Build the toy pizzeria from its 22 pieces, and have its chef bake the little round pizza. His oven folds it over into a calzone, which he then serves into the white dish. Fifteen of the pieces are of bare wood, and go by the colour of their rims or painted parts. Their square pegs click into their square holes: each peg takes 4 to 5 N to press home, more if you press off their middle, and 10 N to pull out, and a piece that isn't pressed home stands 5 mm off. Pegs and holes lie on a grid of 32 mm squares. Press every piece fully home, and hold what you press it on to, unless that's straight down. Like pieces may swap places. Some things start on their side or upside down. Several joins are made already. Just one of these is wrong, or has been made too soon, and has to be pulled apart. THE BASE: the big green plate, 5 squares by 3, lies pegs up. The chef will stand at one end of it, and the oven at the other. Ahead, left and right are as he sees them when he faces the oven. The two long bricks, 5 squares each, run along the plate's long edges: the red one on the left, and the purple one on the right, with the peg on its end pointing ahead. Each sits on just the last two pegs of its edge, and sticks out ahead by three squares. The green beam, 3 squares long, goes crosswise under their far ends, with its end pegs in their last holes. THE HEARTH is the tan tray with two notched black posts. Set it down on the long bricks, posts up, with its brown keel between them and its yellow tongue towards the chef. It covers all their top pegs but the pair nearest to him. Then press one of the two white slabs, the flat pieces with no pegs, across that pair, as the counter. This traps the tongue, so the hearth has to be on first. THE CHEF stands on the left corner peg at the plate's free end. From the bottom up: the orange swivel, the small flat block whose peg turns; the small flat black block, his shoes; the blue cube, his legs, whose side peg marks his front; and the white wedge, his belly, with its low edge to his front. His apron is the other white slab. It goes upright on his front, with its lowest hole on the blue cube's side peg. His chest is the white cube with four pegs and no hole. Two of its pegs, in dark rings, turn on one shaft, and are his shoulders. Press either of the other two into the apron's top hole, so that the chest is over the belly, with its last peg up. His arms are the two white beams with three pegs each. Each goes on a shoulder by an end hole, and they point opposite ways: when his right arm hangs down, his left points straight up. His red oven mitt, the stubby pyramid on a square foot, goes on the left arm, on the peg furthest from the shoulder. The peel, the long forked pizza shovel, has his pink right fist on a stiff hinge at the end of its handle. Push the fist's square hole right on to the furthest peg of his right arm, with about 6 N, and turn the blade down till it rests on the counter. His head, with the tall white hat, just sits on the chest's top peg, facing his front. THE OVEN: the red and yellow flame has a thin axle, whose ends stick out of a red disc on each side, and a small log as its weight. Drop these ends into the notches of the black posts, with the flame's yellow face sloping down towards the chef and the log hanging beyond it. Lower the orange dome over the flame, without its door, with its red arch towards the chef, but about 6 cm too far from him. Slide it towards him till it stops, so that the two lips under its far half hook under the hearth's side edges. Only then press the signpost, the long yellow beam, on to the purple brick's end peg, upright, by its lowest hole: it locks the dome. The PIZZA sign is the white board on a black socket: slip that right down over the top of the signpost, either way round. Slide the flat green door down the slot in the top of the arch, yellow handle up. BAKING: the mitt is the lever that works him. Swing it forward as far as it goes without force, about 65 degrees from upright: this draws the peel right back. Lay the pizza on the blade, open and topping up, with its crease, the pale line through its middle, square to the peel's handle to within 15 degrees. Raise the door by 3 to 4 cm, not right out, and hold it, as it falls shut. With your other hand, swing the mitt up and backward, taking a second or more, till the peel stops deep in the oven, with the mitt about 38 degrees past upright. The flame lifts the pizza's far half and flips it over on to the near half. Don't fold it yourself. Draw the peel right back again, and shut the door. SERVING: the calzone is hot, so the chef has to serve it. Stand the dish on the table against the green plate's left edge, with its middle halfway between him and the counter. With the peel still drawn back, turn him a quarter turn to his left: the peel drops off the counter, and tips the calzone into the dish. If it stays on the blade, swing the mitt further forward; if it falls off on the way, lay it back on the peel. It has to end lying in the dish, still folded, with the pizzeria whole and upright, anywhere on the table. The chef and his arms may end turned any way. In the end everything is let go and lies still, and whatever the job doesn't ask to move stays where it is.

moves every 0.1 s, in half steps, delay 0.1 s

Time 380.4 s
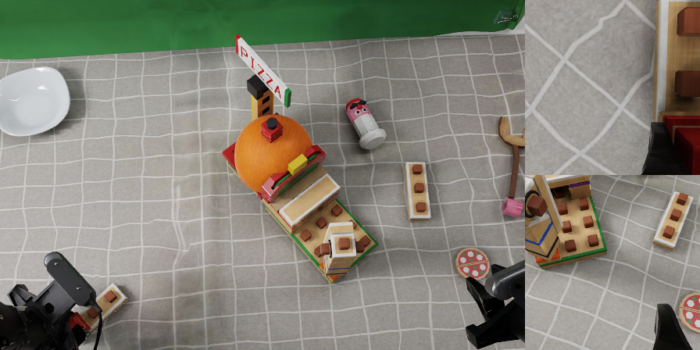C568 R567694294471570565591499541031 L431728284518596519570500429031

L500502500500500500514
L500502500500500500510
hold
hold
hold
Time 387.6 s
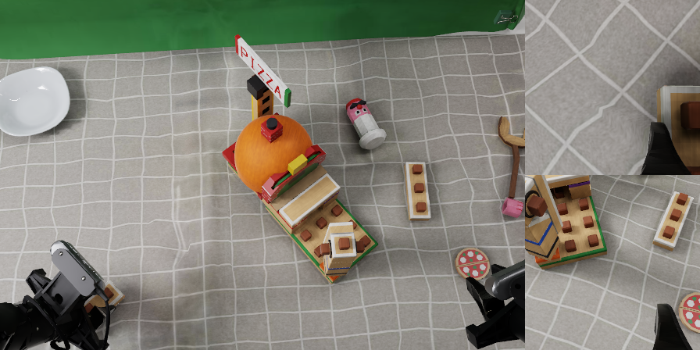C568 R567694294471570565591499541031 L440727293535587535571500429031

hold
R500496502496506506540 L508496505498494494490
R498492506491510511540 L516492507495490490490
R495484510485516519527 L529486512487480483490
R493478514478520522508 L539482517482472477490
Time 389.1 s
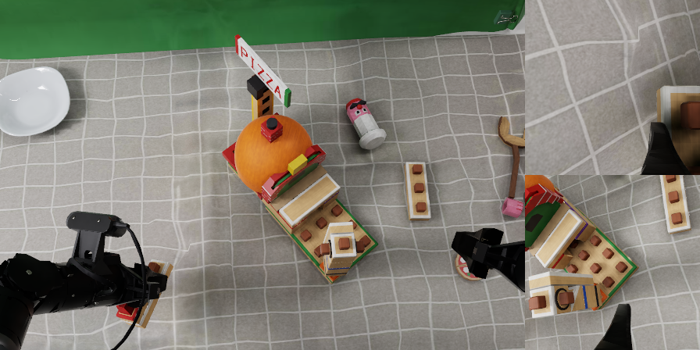C568 R565684302469582549589543484073 L462716298553582523585451480031

R501492512471534516500 L550486500463470481490
R499494512469534516500 L550484498461470483490
R493502510469532518500 L550484496461470483490
R487506509469530518500 L551484494461472485490
R477514508468528522500 L549486492461472487490
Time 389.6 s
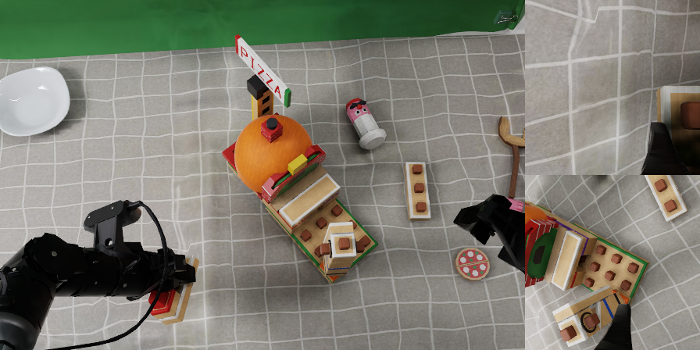C568 R564683305469586540575548454073 L472711298559580514579440512031

R469518508466526524500 L549484492461472487490
R460522505466524528500 L549486492461472487490
R452524504466522530500 L549486494461470487490
R448524502466520530500 L546488497461470487490
R448524502466520530500 L548488502461468485490
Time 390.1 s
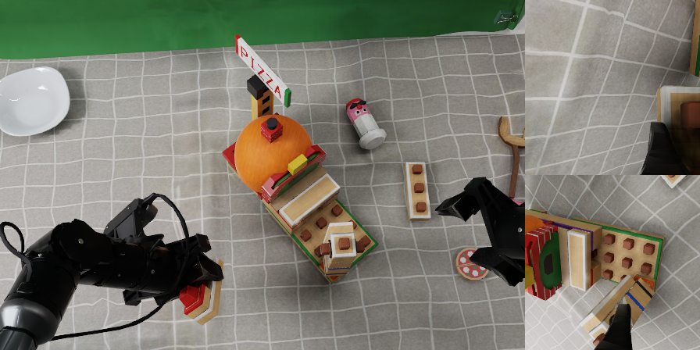C568 R557688307459587527555547431073 L482707296563578505569441542031

R448522500464520527500 L548488506463466483490
R448520500464520527500 L545490509465466481490
R448520500464520525500 L543490511465466479490
R448518500462520525500 L543490515465466479490
R450518498462522525500 L543490515465466479490
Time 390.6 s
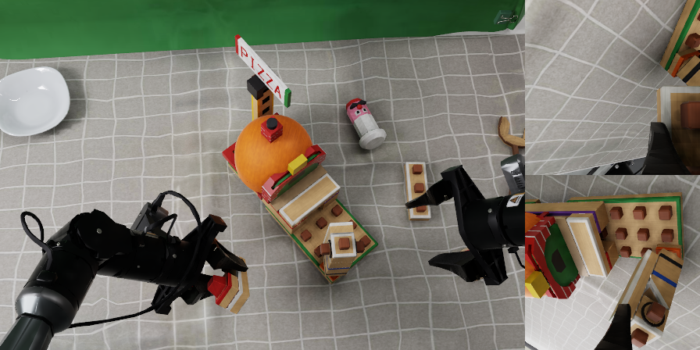C568 R548693309447584515535537414073 L490705298570571502550449569031

R450518498460522525500 L543490517465466481490
R452516498460520523500 L541492517465468481490
R452516496458520523500 L539492519465466481490
R452514496458518521500 L539492521465466481490
R454514497460518521500 L538492523463466481490
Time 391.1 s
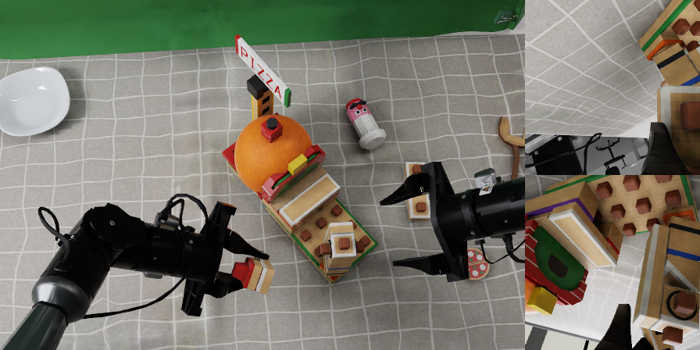C568 R539697310436577504515517403073 L498702299578563501528464589031

R460510495467514518500 L536492525463468483490
R468506496471512514500 L534492525463468483490
R478502492481506509500 L534492523463468483490
R486498493490500505500 L534492523463468483490
R492498493494498504500 L534492523465470483490
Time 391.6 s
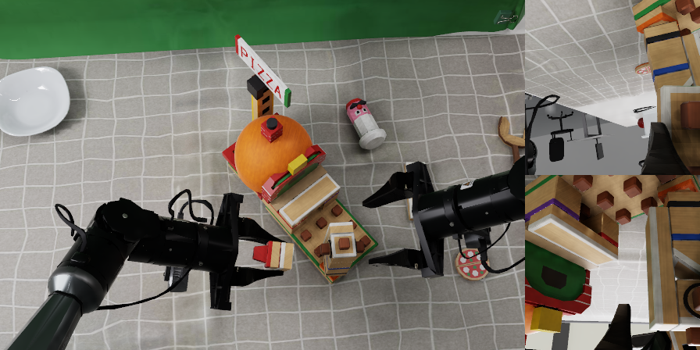C568 R534699310430572499505503400073 L504700302583556501509484598031

R494498494494496502500 L532494522469474486490
R494498494494496502500 L523498520479480490490
R495498492 L519500515488486495490
R495498492 L517502513494492498490
R495498492 L519504513498494498490
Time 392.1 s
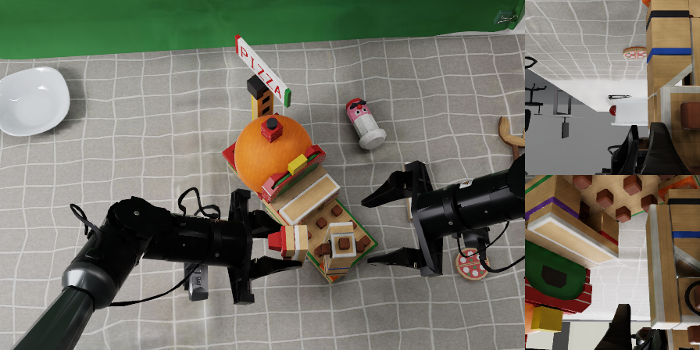C568 R534699310430572498505502400073 L510699304586550503497500600031

R495498492 L519504513498494498490
R495498492 L521504514498494498490
R495498492 L519504513498494498490
R496500494 L513504513498494498490
R498500496 L507504513498494500490
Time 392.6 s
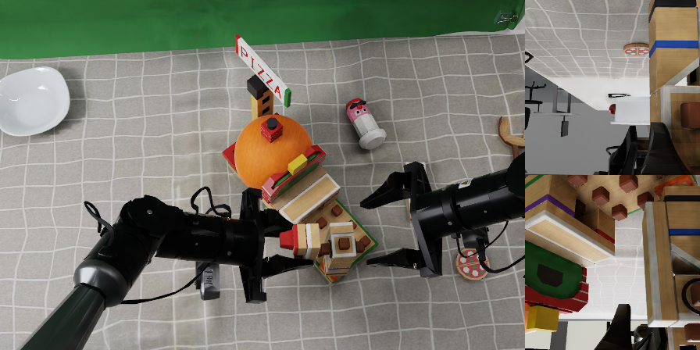C568 R533699309430571497506501400073 L513699304587550503496501600031

L503504510
L503504510
L501506510
L501506510
L501506510
L501504510
L501506510
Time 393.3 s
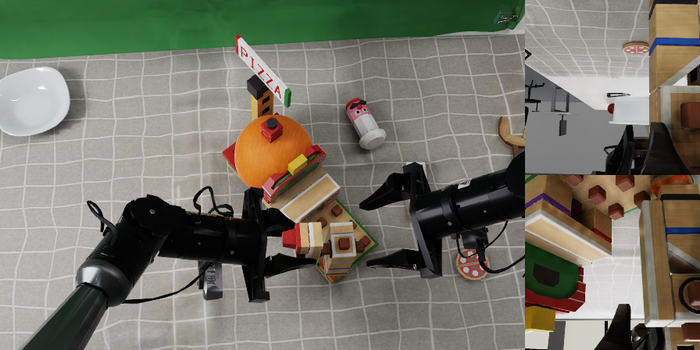C568 R533699309430571496506500400073 L514699304587550503495502600031

L501504508
L502504506
L502502506
L502504506
L502502506
L500502506
L500504506
L502504506
L502502506
L500502506
R486512497500502500500 L500502506
R476522494500504500500 L502502506
R478524496 L502504506
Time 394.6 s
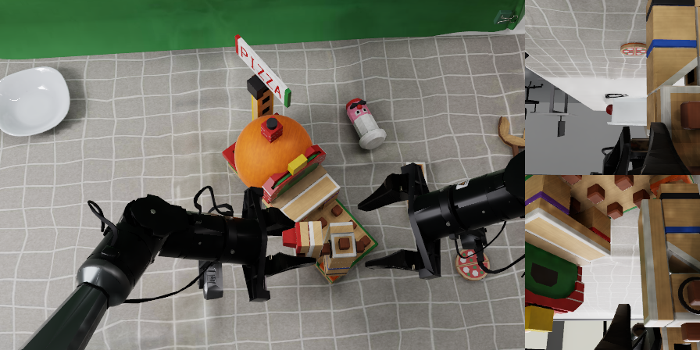C568 R531700308430571495507500400073 L514699304586550503495501600031

R480524499 L500502506
R482524501 L500502506
R484520501 L502504506
R488518503 L502504506
R488518503 L500502506
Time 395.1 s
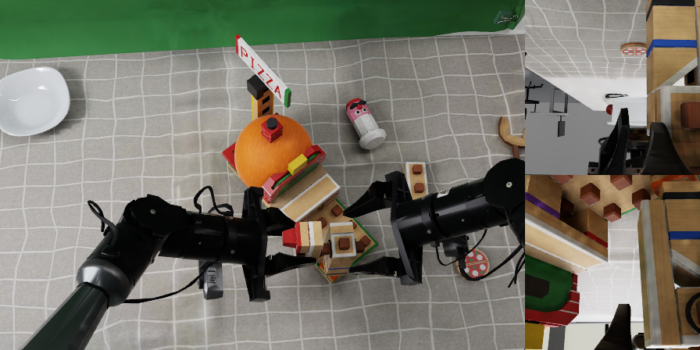C568 R528703308430571496506500400073 L514699305586550503495501600031

R488520501 L500502506
R490518501 L502502506
R490516501 L502502506
R492516501 L500502506
R496512502 L500502506
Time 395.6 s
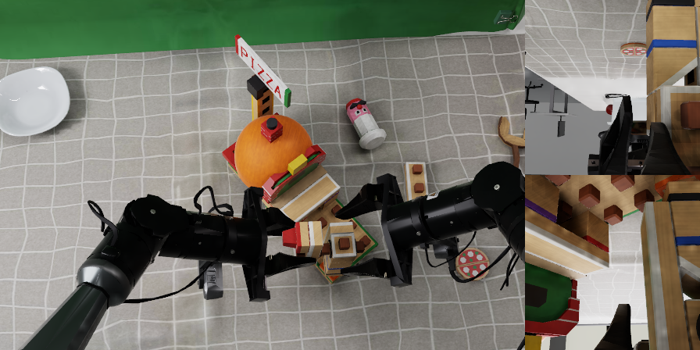C568 R525706308430571496505499400073 L514699305586550503495501600031

R498510500 L502502506
R500506500502502500461 L502502506
R500506500502502500461 L500502506
R500506502502502500476 L500502506
R502506500502500500487 L502502506
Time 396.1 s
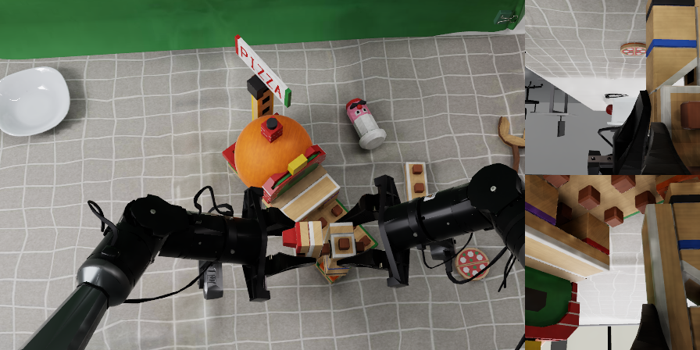C568 R525706308430571496504499400047 L514699305586550503495501600031

R502504500502500498487 L502502506
R500504500502500498488 L500504506
R500504500 L500502506
R502504500 L500502506
R500504500 L500504506
R500506500 L500504506
R502504500 L500504506
R500504500 L500502506
R500504500 L500504506
R502506500 L500502506
R502504500 L500502506
R500504500 L502502506
R500506500 L502502506
R502504500 L500502506
R500504500 L500500504
R500506500 L500500504
R500504500 L500500504
R500504500 L504500504498500496490
R500504500 L506502504496504494490
R500506500 L506502502496504496490
R500504500
R502504500 L500496498
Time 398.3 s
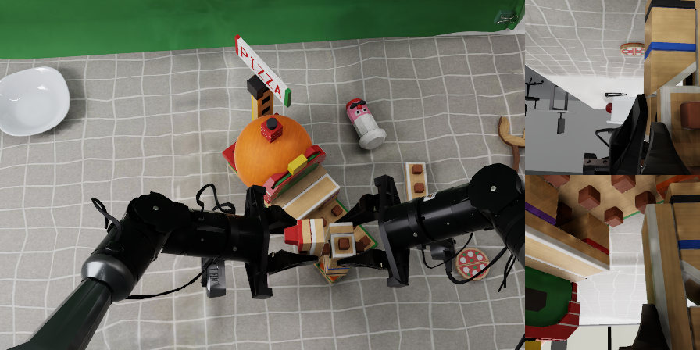C568 R525706308430571496504499400047 L515700305587549503495503600031

R500504500
R500504500
R500504500
R500504500
R500504500
R500504500
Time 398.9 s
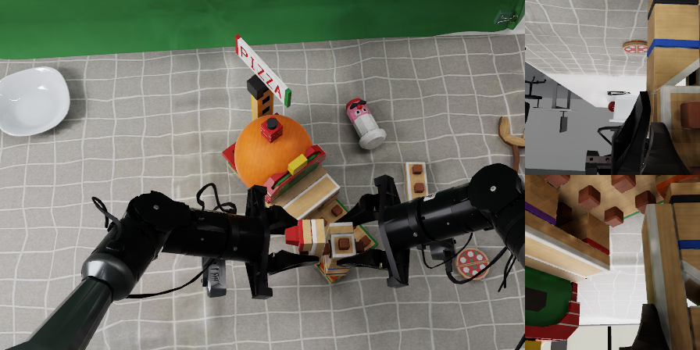C568 R525706308430571496504499400047 L515700305587549501497504600031

hold
R500504498
R500504498
hold
hold
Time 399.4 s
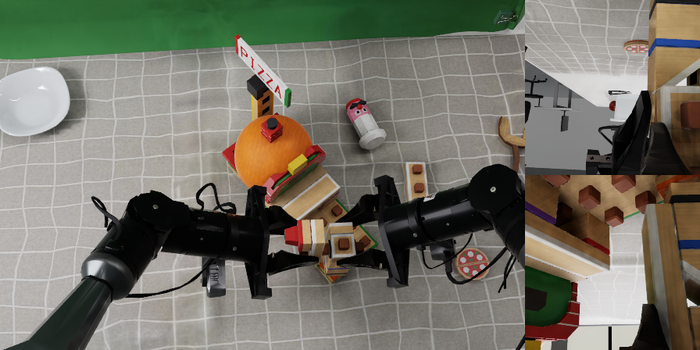C568 R525706308430571497504499400047 L515700305587549501497504600031

L502500502506500498490
L502500502512500499490
L504502502510500499490
L504504502506498500490
L504502500
L506502496
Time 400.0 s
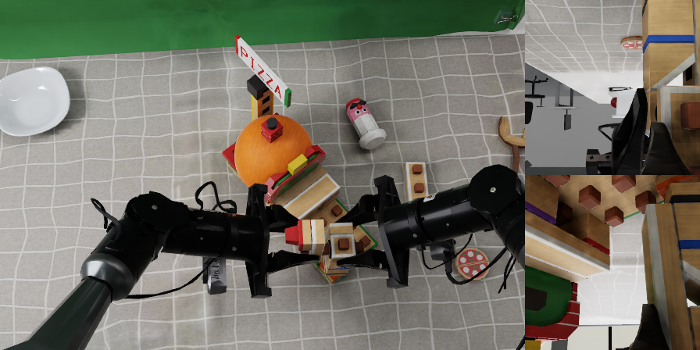C568 R525706308430571497504499400047 L515699306588547503498499600031

L506500494
R498502500 L509498493500500500490
R498502498 L509500493
R500502498 L507500492
L504500494
R500502500 L502502496500498502490
L502502496
L502502496
L502502496
L502502496
L502502496
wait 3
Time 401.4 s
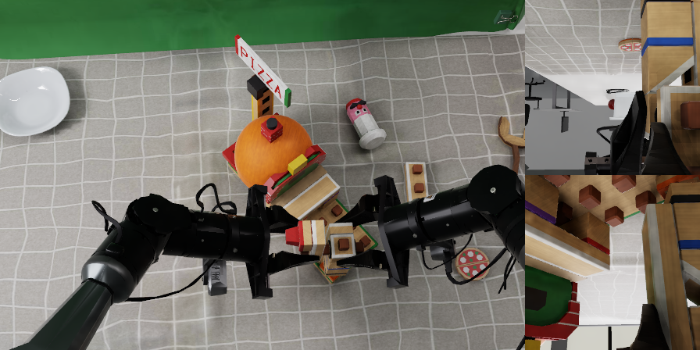C568 R525706308430571497504500400047 L515700305588548504497499600031

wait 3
L496498498
L490500497
L490500497
L484500499
L480498501
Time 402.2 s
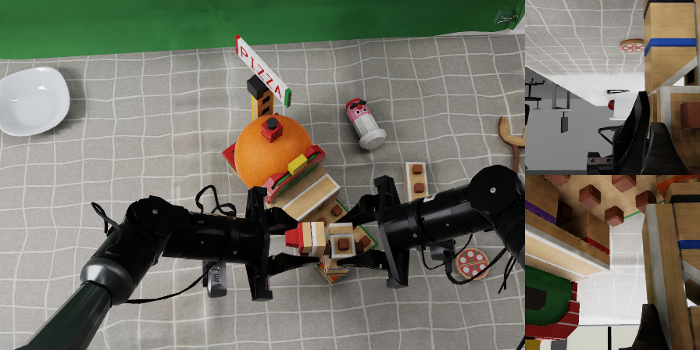C568 R525706308430571497504500400047 L515700305588548504496499600031

L480498503
L486500503510500499490
L492502503520500501490
L496502506526500502490
L499502510530498502490
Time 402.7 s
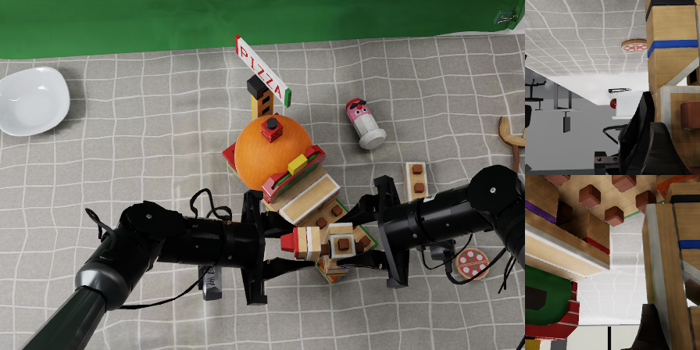C568 R525706308430571497504500400047 L514700304588548506497493600031

L499502510522498502490
L495500510514498501490
L493500510506498500490
L493500510
L493500510
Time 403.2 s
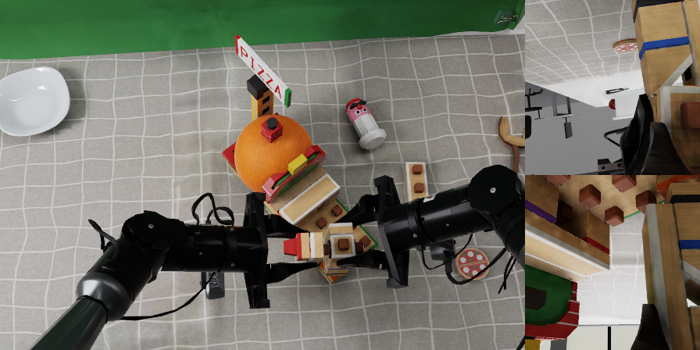C568 R525706308430571497504500400047 L514700304588547510497485599031

L493500510
L493500510
L493500510
L493500508
L493500508
L496500506
L496500504
L496500504
L496500504
L496500504
L496500504
L498500504
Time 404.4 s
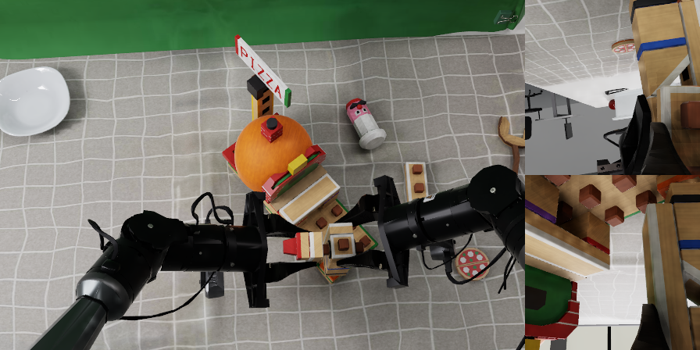C568 R525706308430571497505500400047 L514700304588547510497484599031

hold
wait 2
L502500502486500499490
L504500504472498498490
L506500502474500498490
L504504494484504499490
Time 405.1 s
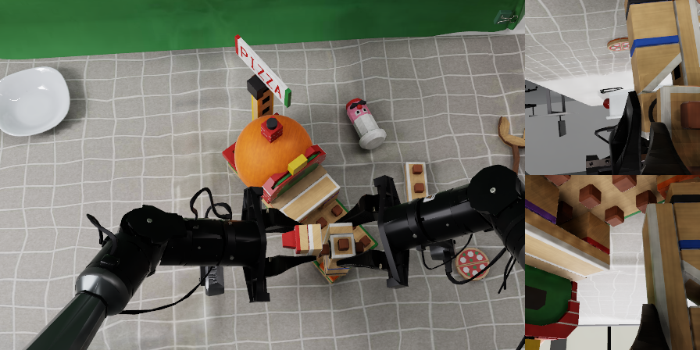C568 R525706308430571497505500400047 L514699306588547509494492600031

L503506492492504499490
L503504492496504500490
L503504492496504502490
L502504494496504502490
L500504494
L500504494
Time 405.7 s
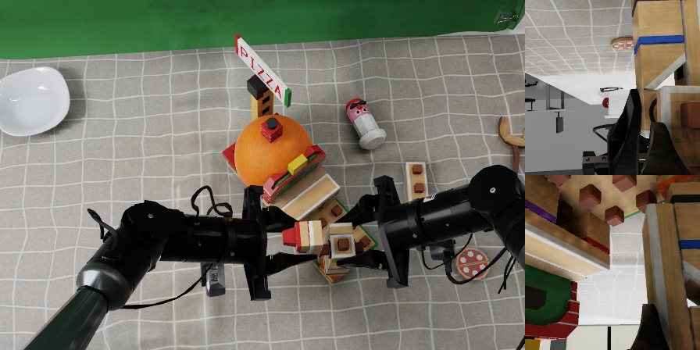C568 R525706308430571497505500400047 L514699306588547508494494600031

L502504494
L502504494
L502504494
L502504494
L502504494
L500504494
L500502496
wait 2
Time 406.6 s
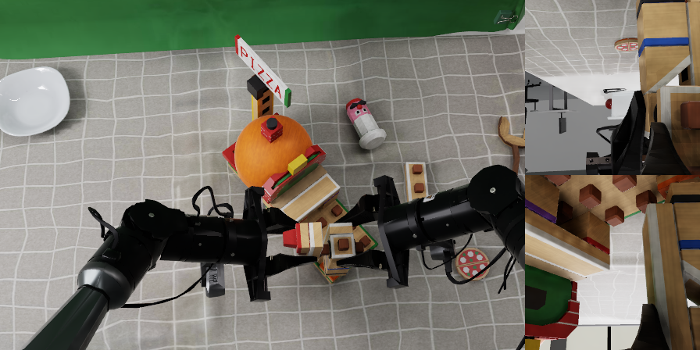C568 R525706308430571497505500400047 L514699305588548506496495600031

hold
L504502498506502500490
L506502496510502499490
L508502499510500501490
L510502499506500500490
L510500499
L508498497
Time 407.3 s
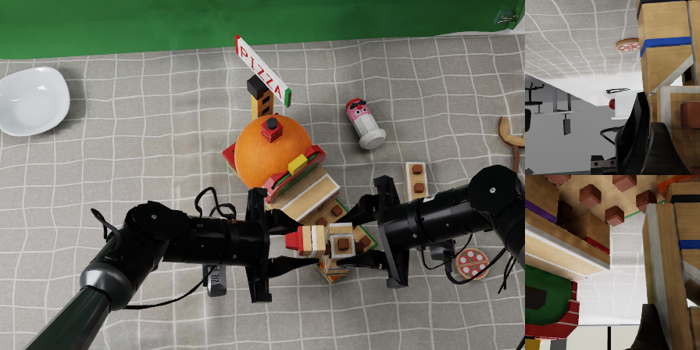C568 R525706308430571497505500400047 L515700305588548506497492600031

L506498496502500498490
R500500500 L508496495
L506496496
L506496496
L504498498
R502500500 L502500500
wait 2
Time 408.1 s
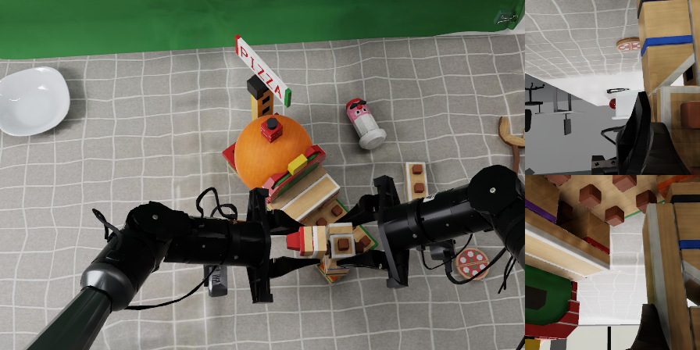C568 R525706308430571497505500400047 L515700305588548506498491600031

hold
hold
L504500498510496499490
L508500499518496501490
R498500500 L516498499516498501490
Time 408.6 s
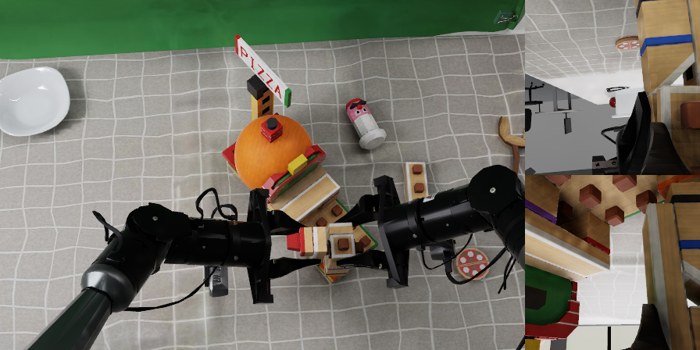C568 R525706308430571497505500400047 L516700305588546509497488599031

R496498498500500502490 L520496495510500501490
R494498498 L516496495
R490498495 L517494493
R488496493500498504490 L517494491502502498490
R486496493 L517492489
